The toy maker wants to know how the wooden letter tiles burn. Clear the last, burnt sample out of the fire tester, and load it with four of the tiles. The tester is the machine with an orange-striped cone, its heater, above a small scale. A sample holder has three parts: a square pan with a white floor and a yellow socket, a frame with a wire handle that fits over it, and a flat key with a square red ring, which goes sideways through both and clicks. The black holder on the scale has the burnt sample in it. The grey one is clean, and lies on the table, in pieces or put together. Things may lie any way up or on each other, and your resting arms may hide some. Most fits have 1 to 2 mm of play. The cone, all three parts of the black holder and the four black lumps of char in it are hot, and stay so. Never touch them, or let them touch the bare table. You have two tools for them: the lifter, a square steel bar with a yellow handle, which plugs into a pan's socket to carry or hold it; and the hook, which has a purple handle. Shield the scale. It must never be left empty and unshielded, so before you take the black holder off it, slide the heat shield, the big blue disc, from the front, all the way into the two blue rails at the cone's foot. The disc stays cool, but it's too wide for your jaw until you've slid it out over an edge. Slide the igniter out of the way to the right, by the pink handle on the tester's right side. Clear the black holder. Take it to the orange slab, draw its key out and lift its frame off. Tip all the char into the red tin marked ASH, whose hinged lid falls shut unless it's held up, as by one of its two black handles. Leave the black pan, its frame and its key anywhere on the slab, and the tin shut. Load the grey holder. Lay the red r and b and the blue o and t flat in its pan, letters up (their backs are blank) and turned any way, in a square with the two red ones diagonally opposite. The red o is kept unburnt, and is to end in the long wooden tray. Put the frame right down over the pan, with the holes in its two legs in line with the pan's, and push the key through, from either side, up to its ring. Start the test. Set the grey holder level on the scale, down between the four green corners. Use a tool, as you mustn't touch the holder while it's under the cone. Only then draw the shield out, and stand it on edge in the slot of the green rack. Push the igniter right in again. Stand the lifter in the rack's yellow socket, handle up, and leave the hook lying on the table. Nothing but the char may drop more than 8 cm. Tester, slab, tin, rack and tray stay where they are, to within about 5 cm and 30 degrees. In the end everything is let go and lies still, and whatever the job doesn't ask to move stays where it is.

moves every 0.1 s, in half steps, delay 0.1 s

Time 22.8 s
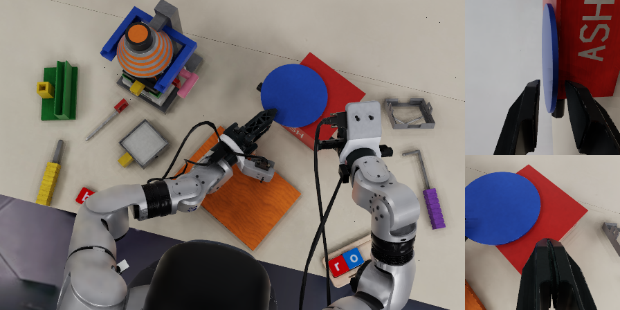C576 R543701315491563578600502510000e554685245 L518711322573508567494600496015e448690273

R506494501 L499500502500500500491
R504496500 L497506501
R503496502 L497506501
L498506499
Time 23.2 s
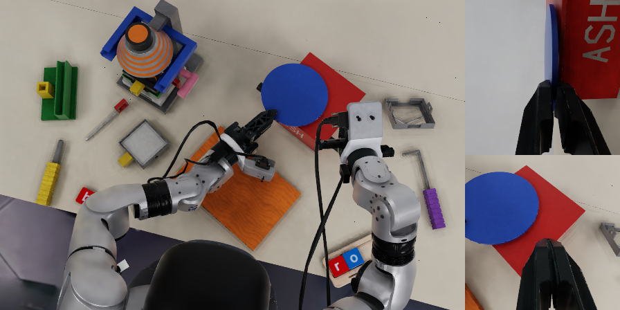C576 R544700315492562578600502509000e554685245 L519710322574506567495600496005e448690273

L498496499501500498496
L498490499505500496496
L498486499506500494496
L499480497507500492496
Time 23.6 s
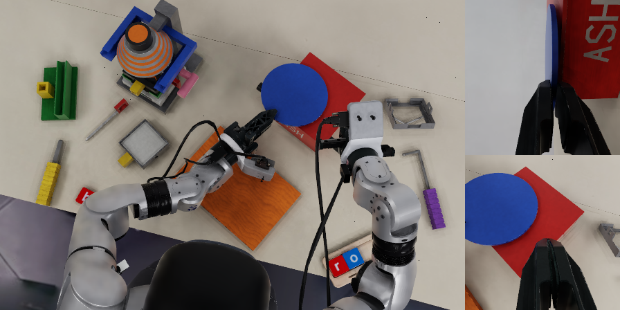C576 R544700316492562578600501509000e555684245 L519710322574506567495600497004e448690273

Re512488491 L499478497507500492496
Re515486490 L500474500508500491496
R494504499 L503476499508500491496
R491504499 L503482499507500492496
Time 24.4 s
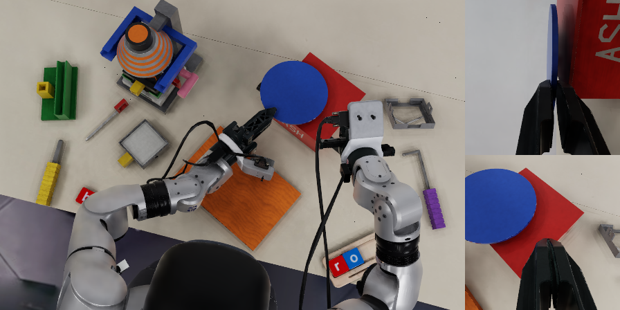C576 R544700316492562578600502509000e556683244 L518708322573502568499600499004e448690273

L503490499
L503492499
hold
hold
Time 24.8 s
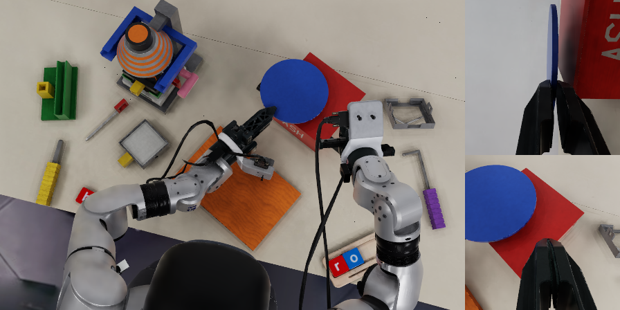C576 R544700316492562578600502509000e556683244 L518706322573500568500600500004e448690273

hold
hold
R517502498
R528502496
R533500496
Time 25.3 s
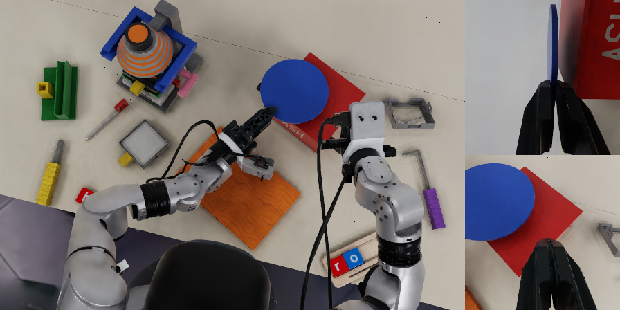C576 R546700315492562578600502509000e557682243 L518706322573499568500600500004e448690273

R529498498
R526498499
R522500499
R520500498
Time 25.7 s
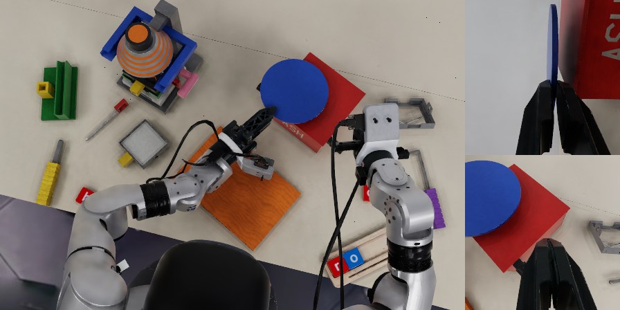C576 R550700314492562578600502509000e559680241 L518706322573499568500600500004e448690273

R519500499
R521498501
R516498500
R512500500
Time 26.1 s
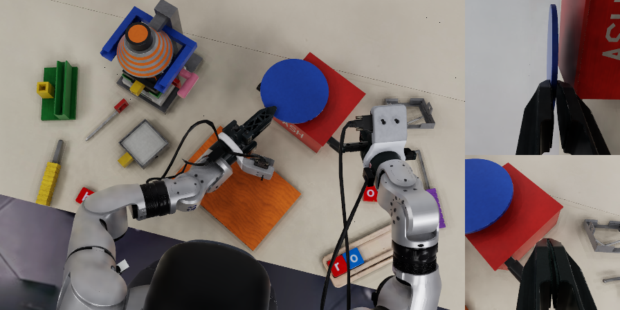C576 R553700314491562578600502509000e560679239 L518706322574499568500600501004e448690273

R507500500
R506498501
R506498501
R504498500
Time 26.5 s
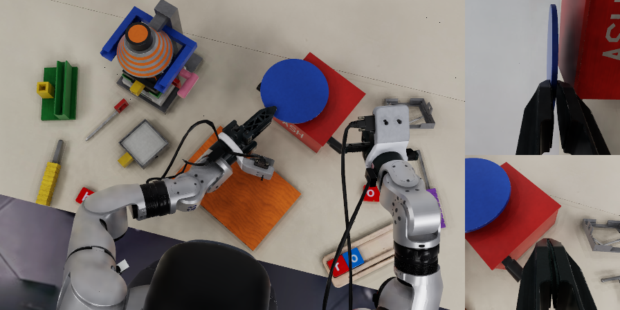C576 R553701314491562578600503509000e560678239 L518706322574499568500600501004e448690273

R504496500
R504496500
R503496502
hold
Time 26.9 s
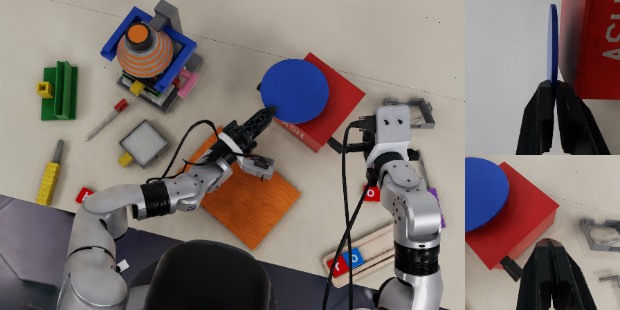C576 R554701314492562578600502509000e560678239 L518706322574499568500600501004e447690273

hold
hold
L476462493500496500496
L452426488
L435400480499494497496
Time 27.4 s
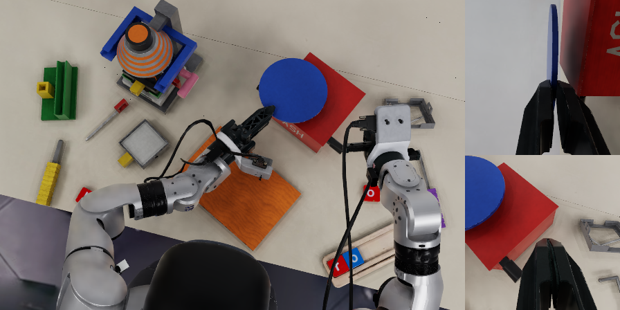C576 R554700314492562578600502508000e560678239 L516703322573500568500600501004e444689273

L435398476498494496496
L426410473498494496496
L412420472499492497496
L414448473498492496496
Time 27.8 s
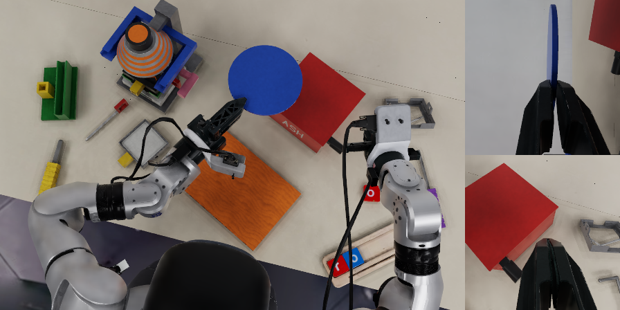C576 R554700314492562578600502508000e560678239 L502687319570499572499600502004e430681271

L420468474498494496496
L426482480498494496496
L426488480499494497496
L427492478498494496496
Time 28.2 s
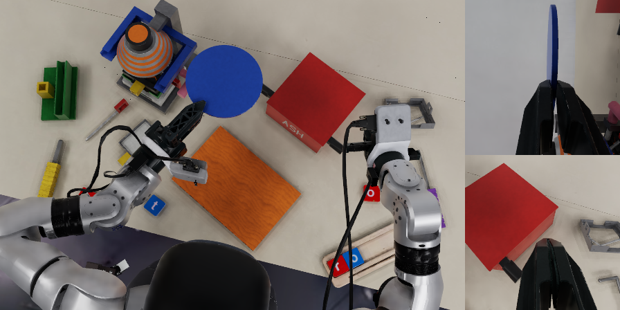C576 R554700314492562578600502508000e560678239 L486682316566500575499600501004e418673264

L424496479498494496496
L426494480498496496496
L425494481498496496496
L427494482499494495496e494412471
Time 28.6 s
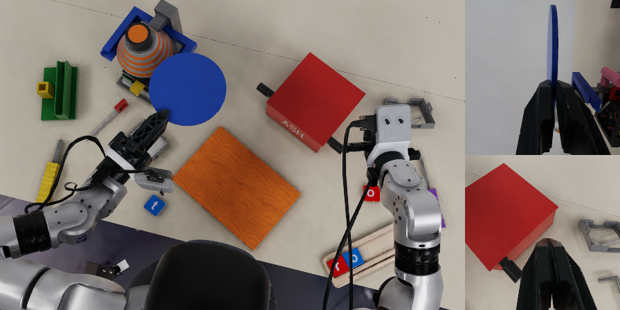C576 R554700314492562578600502508000e560678239 L472681312563500578498600501004e411661255

L425500486499492495496e509414489
L423502489501492494496
L423502492503492495496
L422518494503490495496
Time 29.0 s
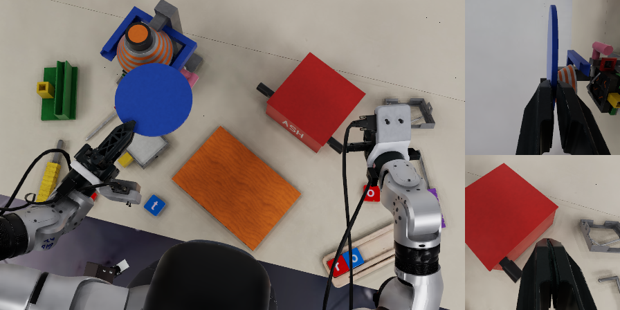C576 R554700314492562578600502508000e560678239 L459682308561500579498600501004e411646253

L417538491499486497496
L417552488497488501496
L427560485497494505496
L434566487496494507496
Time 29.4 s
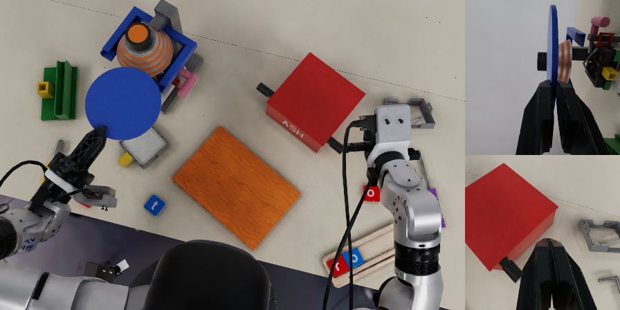C576 R554700314492562578600502508000e560678239 L447686307556495583504600503004e411647252

L444566488493496508496
L459552490493498508496
L476540505493498508496
L490532517493496508496
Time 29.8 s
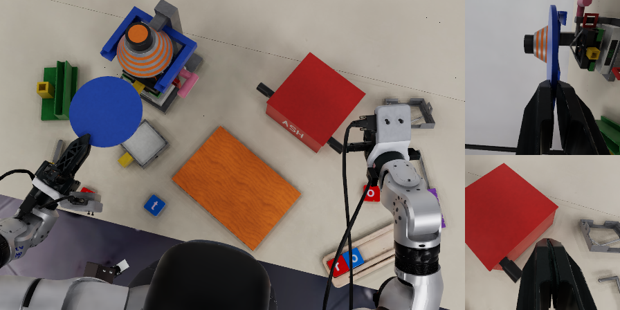C576 R554700314492562578600502508000e560678239 L439694306554495584503600504004e408656246

L495528520493496508496
L491524511491496507496
L493520508491498507496
L495516509492498505496
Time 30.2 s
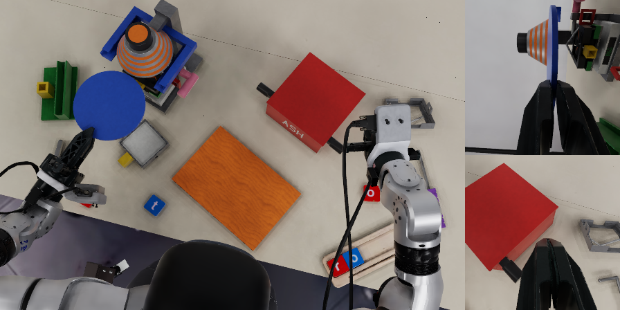C576 R554700314492562578600502508000e560678239 L440696310554496584502600504004e408660246

L497514510495496504496
L497514512494496506496
L499510513494498506496
L501510514494498506496
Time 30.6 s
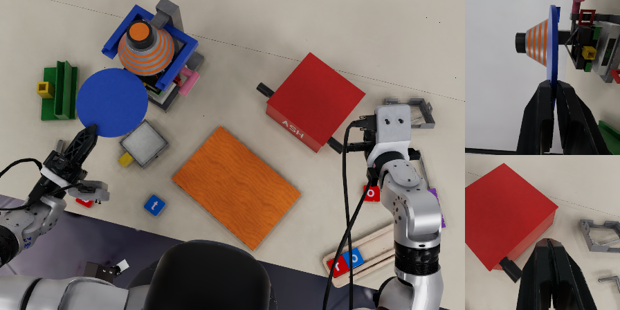C576 R554700314492562578600502508000e560678239 L441697312553495584503600504004e408662247

L497512510494498506496
L495512504494498506496
L493512500494498506496
L491510499495498504496
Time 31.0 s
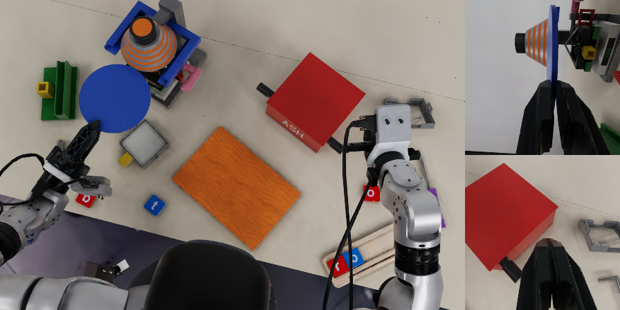C576 R554700314492562578600502508000e560678239 L442697313554495584503600504004e408663247

L491510499495498504496
L491512499495498504496
L491512499494498506496
L491506499
L494504499
L496504500
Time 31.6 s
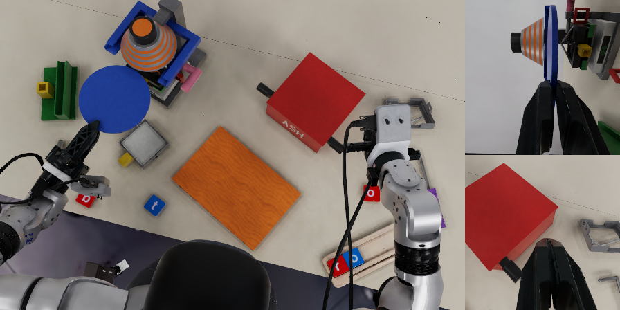C576 R554700314492562578600502508000e560678239 L442698313554498584500600502004e408663247

L497502498
hold
hold
hold
